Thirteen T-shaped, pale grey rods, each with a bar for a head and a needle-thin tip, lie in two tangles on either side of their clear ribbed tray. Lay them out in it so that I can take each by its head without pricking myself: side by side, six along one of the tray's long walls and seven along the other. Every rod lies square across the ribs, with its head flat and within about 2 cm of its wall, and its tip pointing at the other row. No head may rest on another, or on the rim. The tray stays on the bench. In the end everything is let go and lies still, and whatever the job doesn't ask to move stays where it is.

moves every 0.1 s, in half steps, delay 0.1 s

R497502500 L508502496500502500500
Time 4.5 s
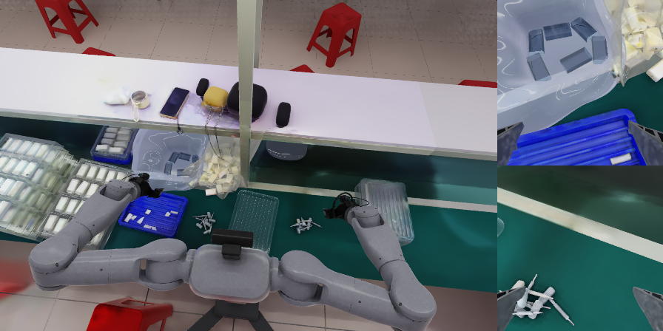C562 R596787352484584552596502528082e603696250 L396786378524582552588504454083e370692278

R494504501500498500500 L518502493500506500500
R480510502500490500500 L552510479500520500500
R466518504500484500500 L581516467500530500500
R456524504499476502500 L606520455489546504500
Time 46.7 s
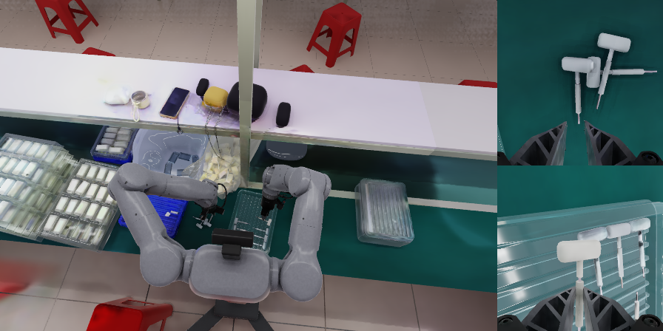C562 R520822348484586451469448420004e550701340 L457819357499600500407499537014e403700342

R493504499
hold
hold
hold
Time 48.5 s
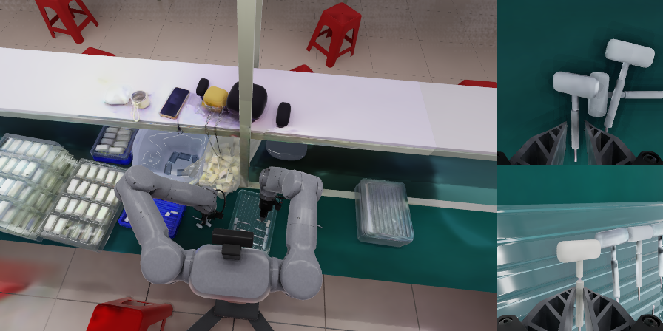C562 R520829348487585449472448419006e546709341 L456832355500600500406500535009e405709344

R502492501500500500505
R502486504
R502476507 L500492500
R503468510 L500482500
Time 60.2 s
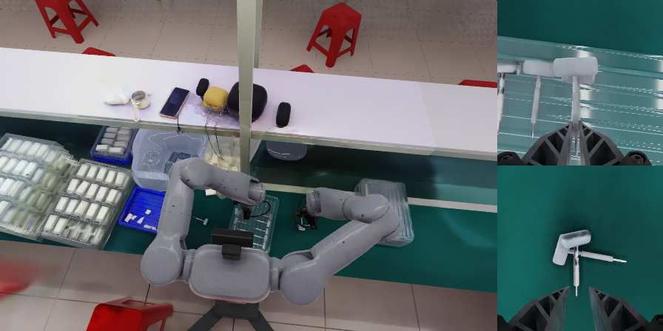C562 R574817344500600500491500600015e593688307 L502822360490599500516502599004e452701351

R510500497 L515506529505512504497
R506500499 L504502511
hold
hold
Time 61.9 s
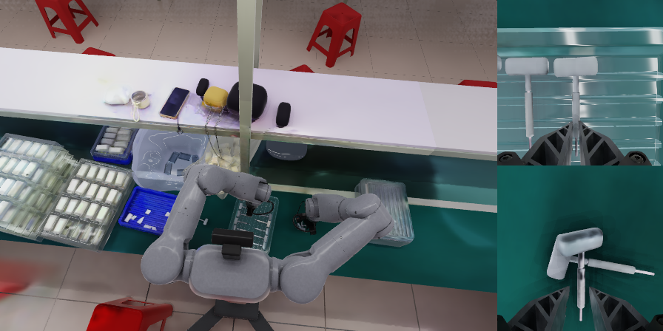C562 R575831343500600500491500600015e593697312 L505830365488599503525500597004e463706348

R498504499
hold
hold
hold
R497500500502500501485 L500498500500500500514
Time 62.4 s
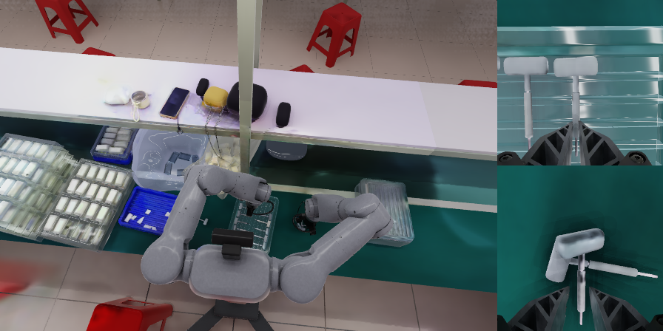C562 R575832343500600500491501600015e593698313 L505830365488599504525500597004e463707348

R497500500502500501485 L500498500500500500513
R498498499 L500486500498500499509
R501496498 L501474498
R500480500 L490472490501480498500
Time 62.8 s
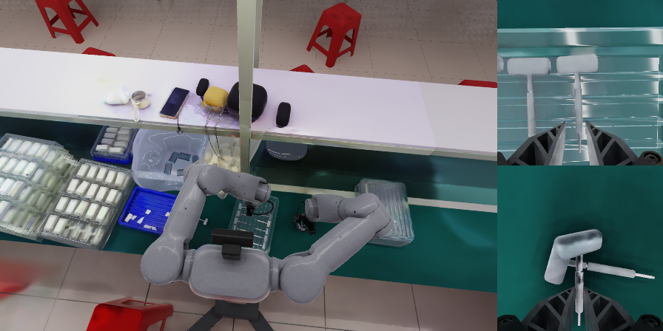C562 R574831344500600500491500600005e593697313 L505829365488599503526500597015e462706349

R500464500500498500496 L474476478500462500500
R484460511506474499496 L449482458498432496500e432486516
R470464520508454499496 L433484443499404494500e416480513
R444470527513424503496 L411484439500388497500
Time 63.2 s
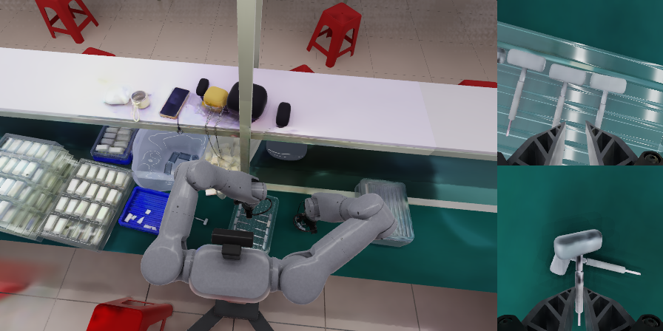C562 R572825344500600502479498598005e592693312 L500825360490599500491499600015e453703351

R429476536518402503496 L402482437500378497500e394476506
R424482532515394507496 L390480443500370500500e382478499
R424484532514394508496e465486529 L386482452502370501500e373484490
R427488532513394510496e468496528 L395486466501382498500
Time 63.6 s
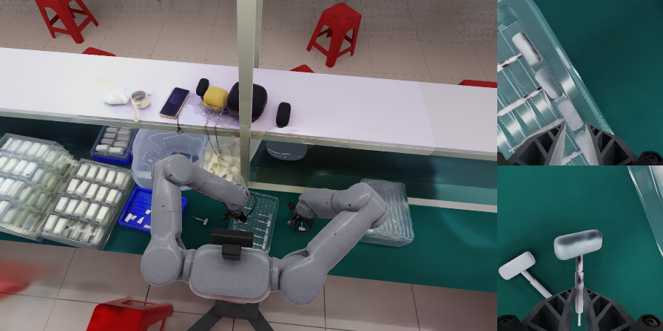C562 R558821351491599510420486559005e585687318 L483822350496600495421500561015e434699351

R422492536509396515496 L406488478501392498500
R426498534506396515496 L409490493503394500500
R427502535505394516496 L409490500503394500500
R426506534499394517496 L405492512504392501500
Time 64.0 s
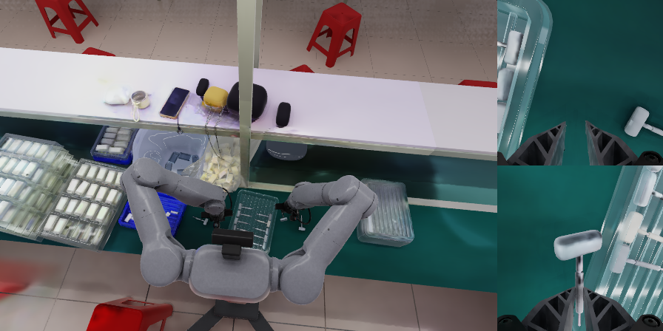C562 R542819358473596503405474484005e577688325 L464820347501600496401500484015e410699345

R426510534496396515496 L404492519503392502500
R427516532493400512496e415558558 L410494524502398501500e402528427
R428518530490404513496e403570554 L415496528504402501500e415532427
R447518522494436508496 L442500519503432500500
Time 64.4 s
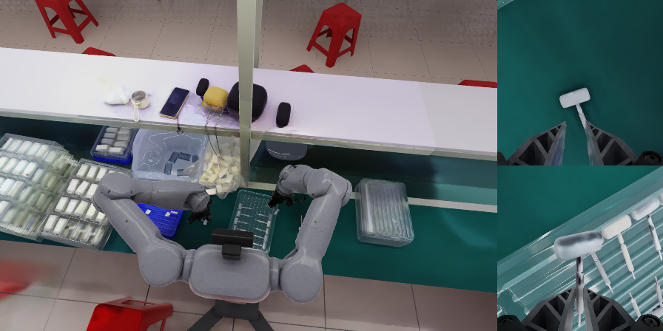C562 R528820364470592476446462425004e563696335 L445819352500600500441500419015e391703333

R467518513498464503496 L469500511500464500500
R486510502497484500496 L488500506500484500500
R497504500 L496500505
hold
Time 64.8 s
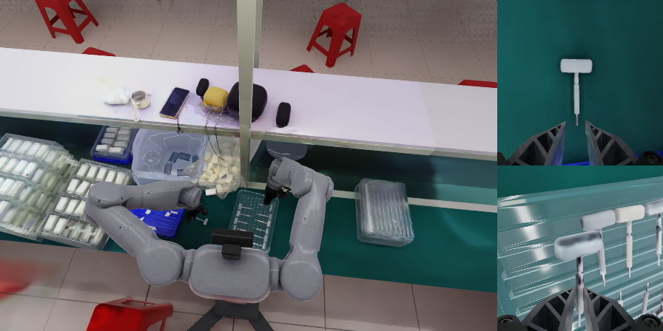C562 R522823366474591467466460415004e553703340 L438819354500600500463500407015e385706327

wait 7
R500506500 L501514498
R500512500 L504528498
R500518500 L511536493
R502520501 L515538491
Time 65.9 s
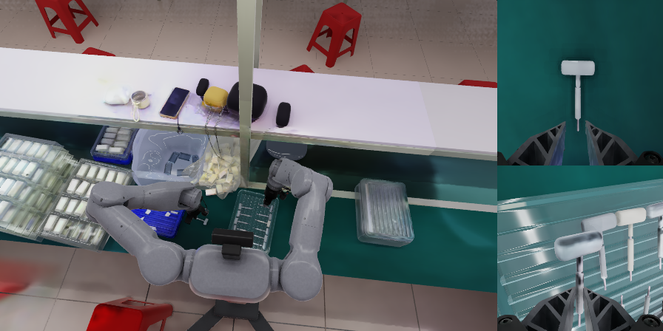C562 R523824366474591467466459415004e553705340 L439822354500600501463501407015e386707328

R502520501 L512538491
R500520500 L508536493
R498516499 L504530498
R498514499 L502526497
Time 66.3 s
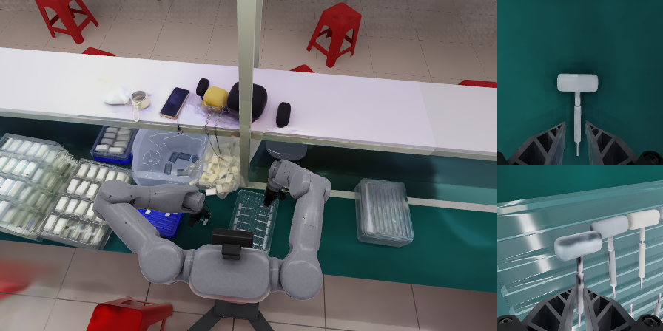C562 R523828366475591467466459415004e552708340 L441829353500600501463501407015e389711332

R499510502 L501518498
R499508502 L502512497
L503504500
hold
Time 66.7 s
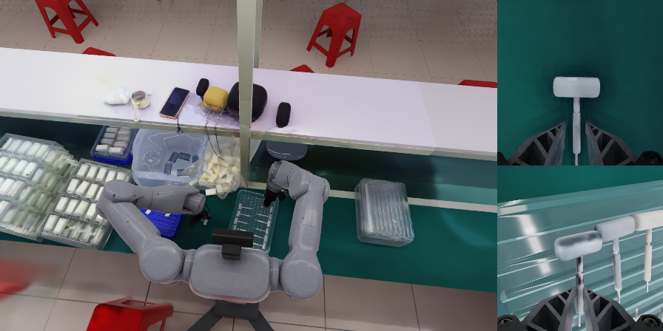C562 R523829366475591467466459415004e552709340 L441833353500600501463500407015e390713333

hold
hold
R500500500500500500514 L503500500498502499485
R500500500500500500509 L502500501500502500485
R502492501500500500505
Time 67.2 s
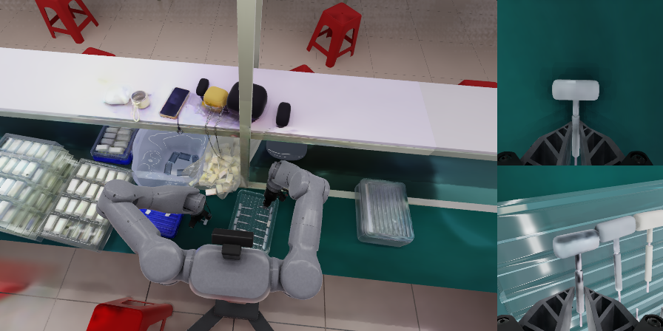C562 R523830366475591467466459415010e552709340 L441833353500600500463500407005e390713333

R502486501 L498498499
R504474505 L500488500
R505466506 L500478500
R508462509 L500466500
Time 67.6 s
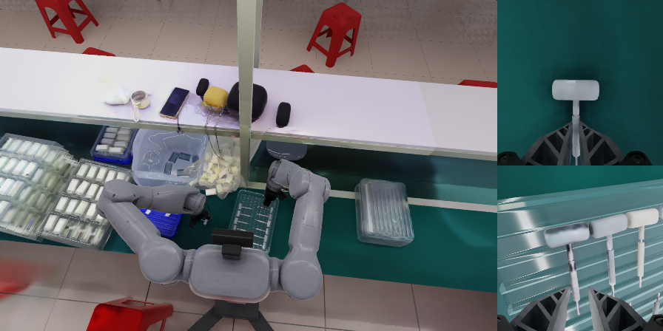C562 R523826366475591466466459415013e552707340 L441831353500600500463500407005e390712333

R508460509 L498460499
R507462508 L500460500
R507466508 L499464502
R505482504 L500480503
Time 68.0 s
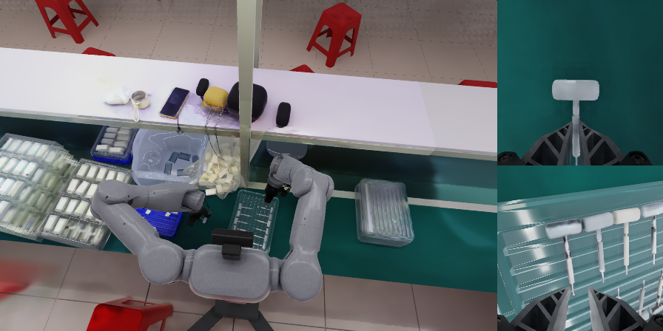C562 R523819368475591466466459415013e553702340 L441824353500600500463500407005e387709330

R503494502 L499494502
hold
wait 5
R504498498500502500500 L511498496500510500497
R507500498503506500500 L523496493500522500497
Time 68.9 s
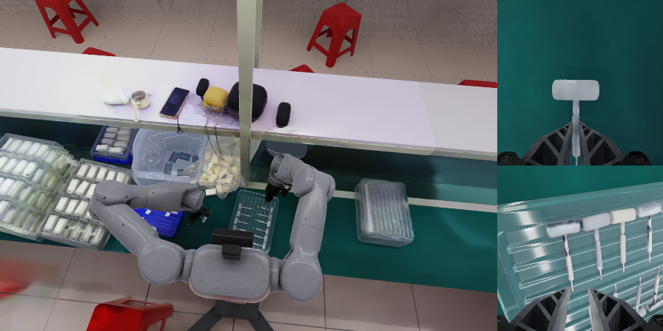C562 R524818368475591467466459415013e554700339 L441822353500600501462500408005e388707331

R525500491505520496500 L560492481498560499497
R541498483508532493500 L588490472498590499497
R564496473510548487500 L602490470500606500497
R576496468511560486500 L602494476502610501497
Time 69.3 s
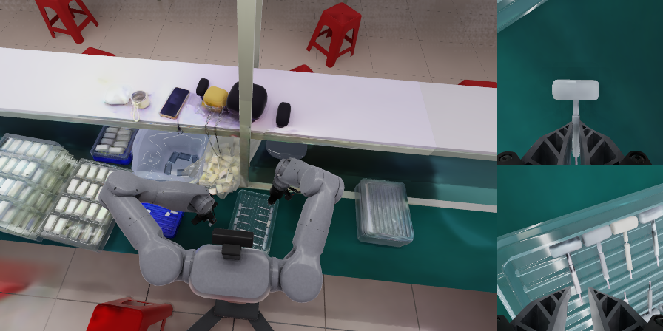C562 R530818366474594476449466421013e561695336 L454821349501600500423501436005e398704338

R584496464509564485500 L599496486500612503497
R585496462509564482500 L595498498499612502497
R585496462506564479500 L591500520500610500497e596492529
R583496461503566480500 L588500530503608500497e588496520
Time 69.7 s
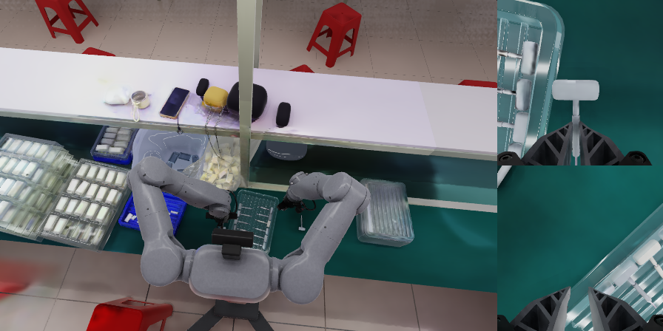C562 R547818359481598495415481451013e575688326 L474820347500600499401500514004e420700349

R582496463502564481500 L584504545501608498497
R578496464499562482500 L578506556500608500497
R565498472498550483500 L571508575502606501497
R552498479498538486500 L567510580502606501497
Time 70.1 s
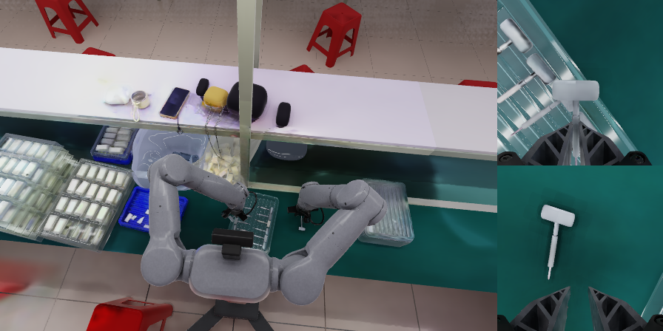C562 R564818352495600501400495494013e583685318 L490821357500600500443501582004e436699351

R530498488498522493500e515502484 L562512586500604500497
R514498495500510497500e514504488 L560514592502608501497e601504490
L540514576502586504497e590502489
L520510556502560507497e567506489
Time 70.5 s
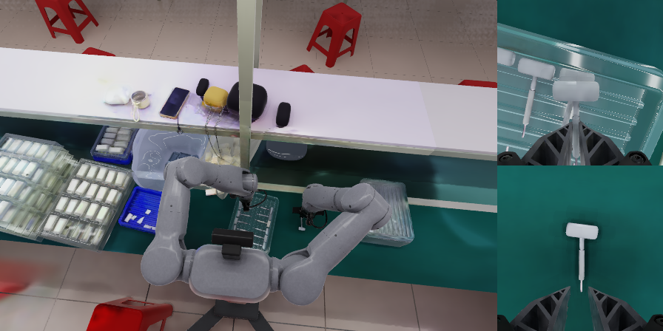C562 R570818349500600500400500509013e586685316 L502823371503600499506501600004e448702351

L508504529502520504497
L502502507
hold
hold
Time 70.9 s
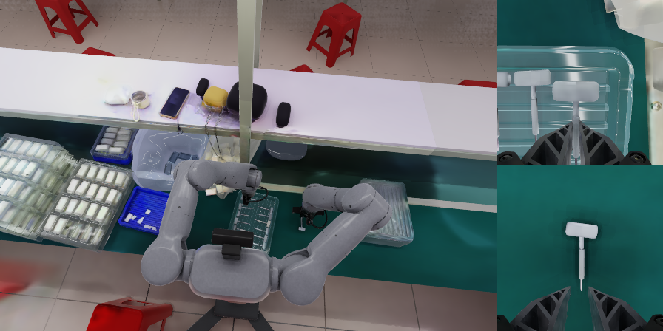C562 R570818349500600500400500509013e586686316 L504824376500600500523500597004e455702350

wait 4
R501518496 L498508499
R499536492 L498518499
R498548483 L498524499
R498550480 L499526502
R499544484 L499522502
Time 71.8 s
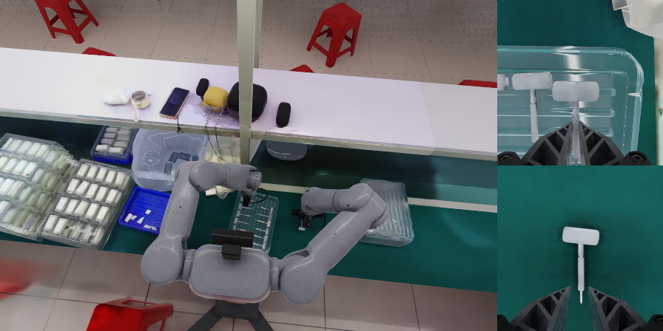C562 R570824348500600501401500510013e586690318 L504827376500600500523500597004e456705350

R499540492 L500520500
R500528497 L502514501
R500520497 L502510501
R498510499 L502504501
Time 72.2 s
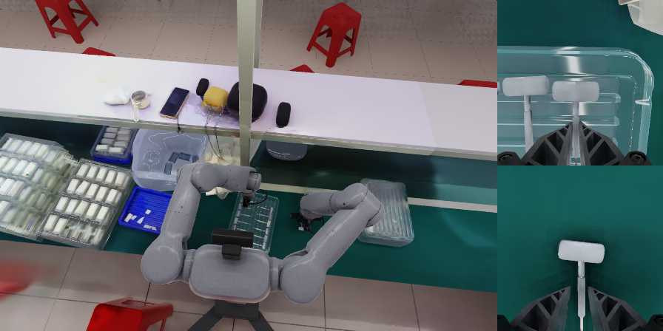C562 R570831347500600500401500510013e586695320 L504831376500600500523500597005e457708350

hold
hold
hold
R500502500500498500487 L500500500500500500514
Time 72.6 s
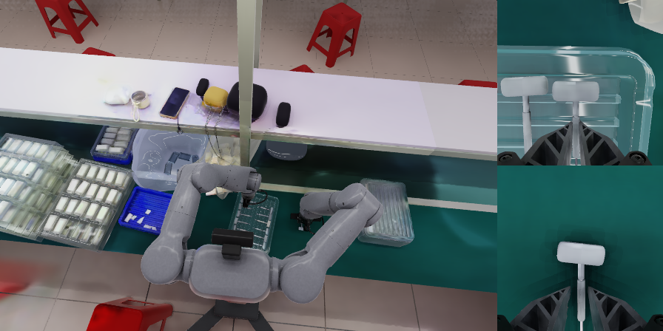C562 R570831347500600500401500510013e585695320 L504831376500600500523500597005e457708350

R500502500500498500487 L500498500500500500510
L500486500500500500506
L500474500
R500492500 L491464493
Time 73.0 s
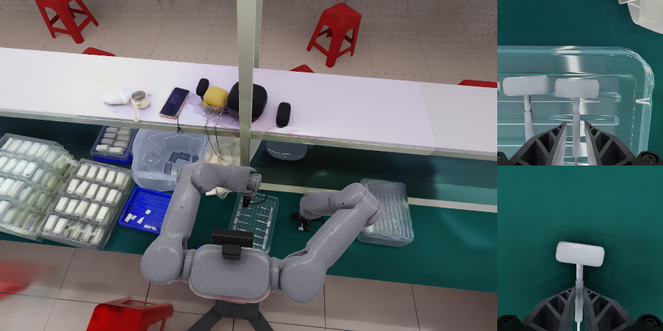C562 R570832347500600500400500509004e585695320 L504830376500600500523500597014e456706350

R500484500 L481460482
R498470503500496500496 L450448456
R494460505500492500496 L428436436
R464458527500462500496 L409428432
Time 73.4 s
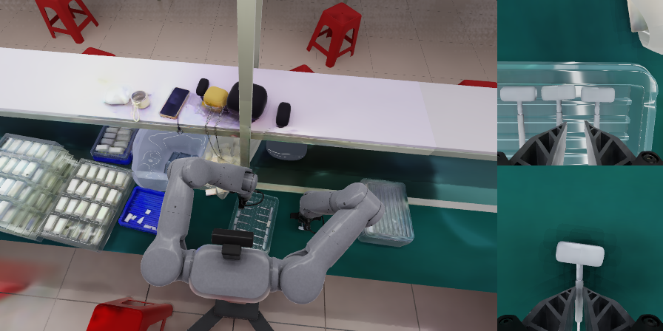C562 R569828347500600500400500507004e584693320 L497821370500600500523500597014e449697350

R434462545500436500496 L404424438
R405470563502414501496 L396424455
R396476569501402498496 L393424468
R393488569501400498496 L389424487
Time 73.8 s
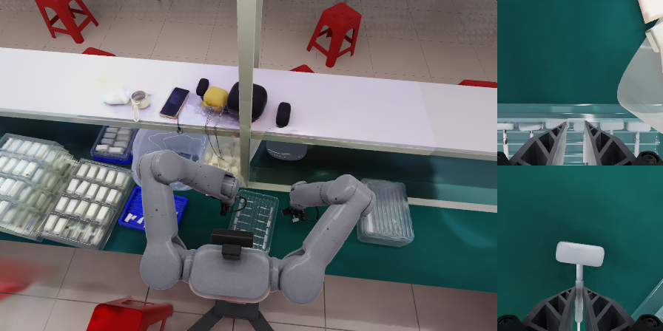C562 R555821356499600500409499458004e575688326 L477807358500600499524501597014e430680345

R393498569500400500496e414512549 L387426499
R400508564500406497496e413522544 L389430513
R405516560501412498496 L395434517
R433518537500442500496 L429454516
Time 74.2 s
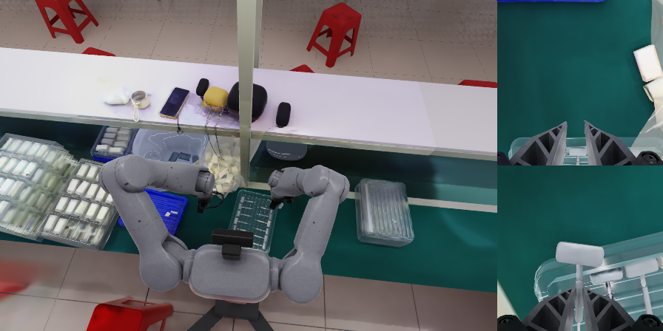C562 R534821370500600500459500409004e559690335 L454793358500600499524501597014e414667332

R464514520501470498496 L461474511
R487508507500488500496 L486488502
L497496500
L501498498
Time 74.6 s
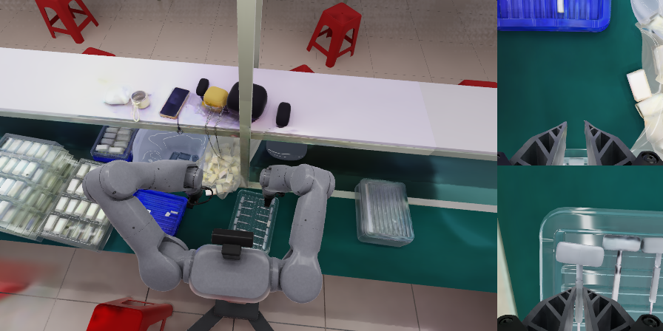C562 R527823374499600500480500402004e551693338 L447788360500600500523500597014e408664325

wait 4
R503508500
R503518500
R501524498498498499497
R500524500
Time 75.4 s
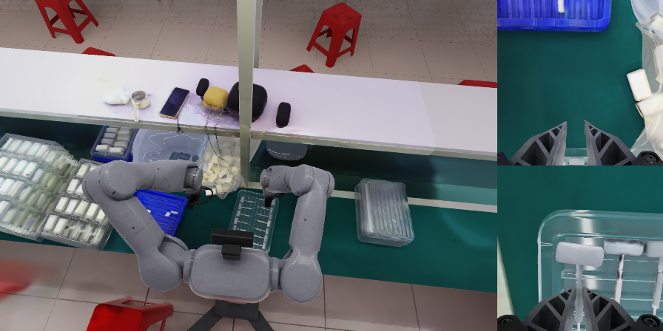C562 R527825374499600500480500402004e551695339 L447788360500600500523500597014e408663325

R498522499
R500520497
R500516500
R500510500
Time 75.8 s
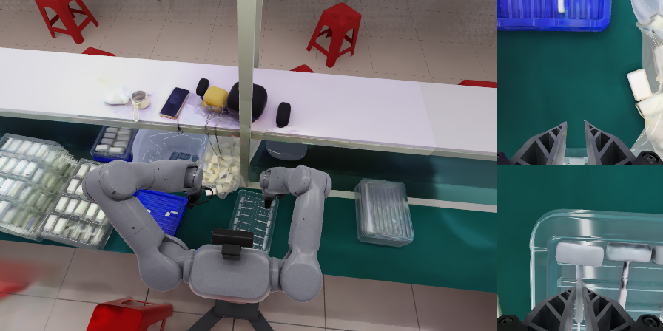C562 R527829374500600499480499402004e550698340 L447788360500600500523500597014e408663325

R500504500
hold
hold
hold
R499500502501500498514
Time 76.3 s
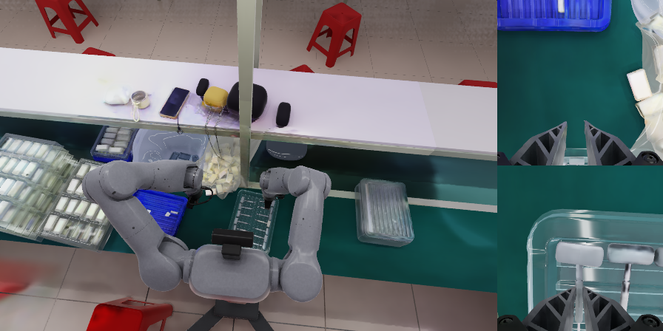C562 R527830374500600499480499402004e550699340 L447788360500600500523500597014e408663325

R499498502501500498509
R498482499500500500505
R498464499
R490442490
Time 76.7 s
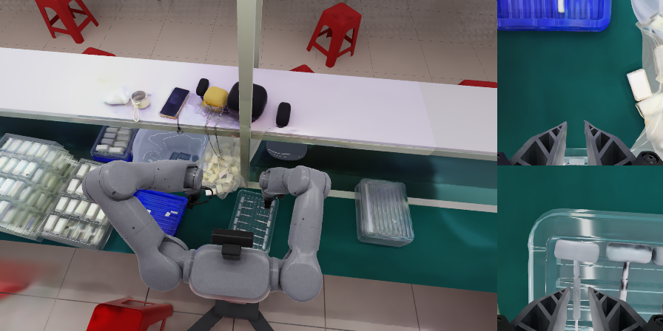C562 R527828374500600499481500402013e549696339 L447788360500600500523500597014e408663325

R479426478
R456408456
R443396440
R433390430
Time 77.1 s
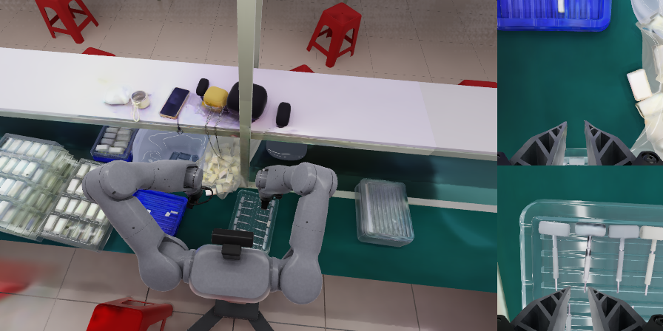C562 R521813366501600499480499402013e550684335 L447788360500600500523500597014e408663325

R433388430
R435394434
R439398438
R459428458
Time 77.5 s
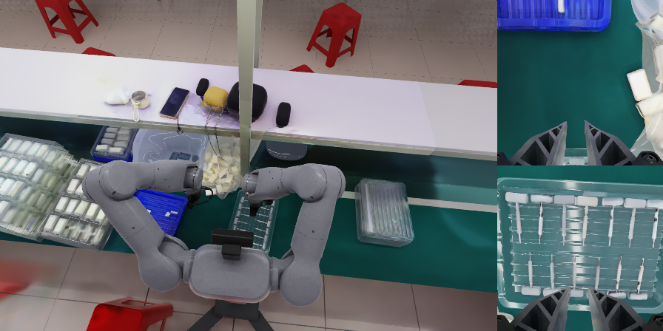C562 R508792351500600498480499402013e549668327 L447788360500600500523500597014e408663325

R478458480
R493482492
R498494499
hold
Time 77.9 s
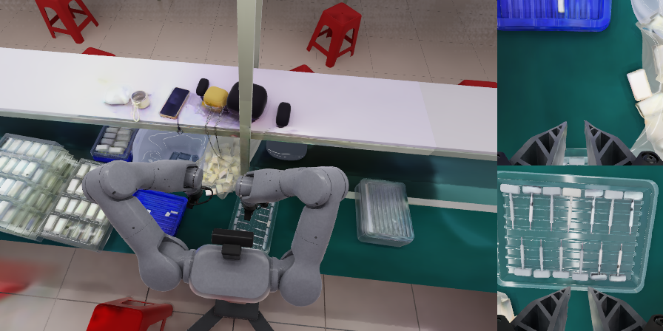C562 R503785347500600499481500402013e548662322 L447788360500600500523500597014e408663325

hold
hold
hold
hold
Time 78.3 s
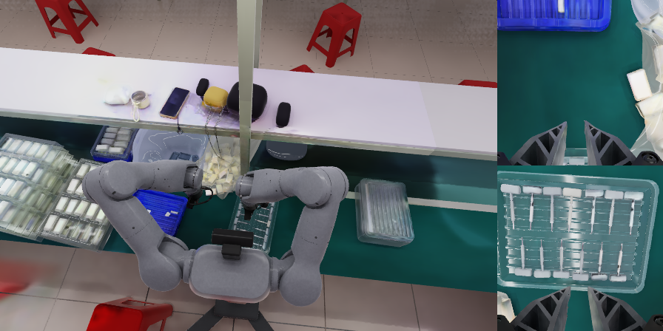C562 R503785347500600500481500402013e549662322 L447788360500600500523500597014e408663325

hold
hold
hold
hold
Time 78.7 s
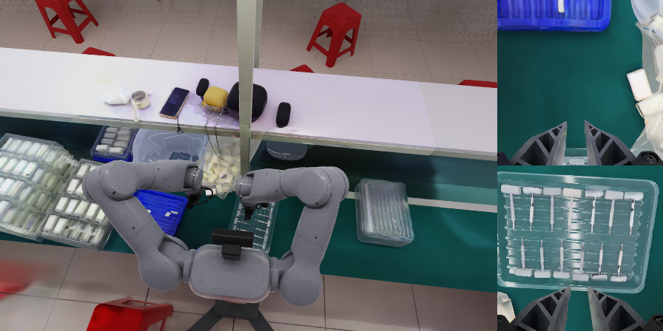C562 R503785347500600500480500402013e549662322 L447788360500600500523500597014e408663325

hold
hold
hold
hold
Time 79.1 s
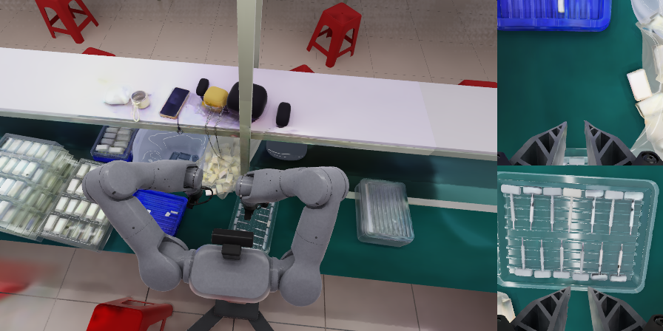C562 R503785347500600500480500402013e549662322 L447788360500600500523500597014e408663325

done
